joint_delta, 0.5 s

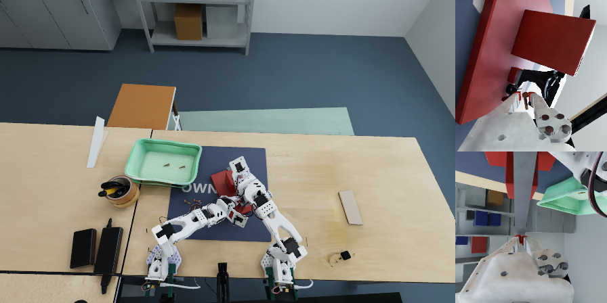R joints -37 -23 15 31 91, 240 -29 166, 76 46 -45, -53 85 -2, 0. L joints 51 5 34 -10 17, 191 -54 61, 53 -70 -49, 47 -24 85, 10. Camera -103 -3 871, 52 -1 -85, 2 -100 2

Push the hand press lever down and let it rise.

R502540548443500500 L500500500500500490
